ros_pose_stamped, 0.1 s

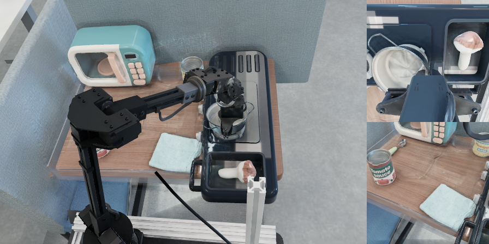R 260 -227 104, 1 0 -100, -100 1 -1, 8. Camera -205 -248 744, 59 15 -79, 8 -99 -13
pose: {position: {x: 0.2597, y: -0.2267, z: 0.1042}, orientation: {x: -0.703, y: 0.711, z: -0.001, w: 0.003}}
gripper: {position: 0.0077}

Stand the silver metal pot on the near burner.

pose: {position: {x: 0.2564, y: -0.2314, z: 0.0964}, orientation: {x: -0.697, y: 0.717, z: 0.004, w: 0.005}}
gripper: {position: 0.0000}
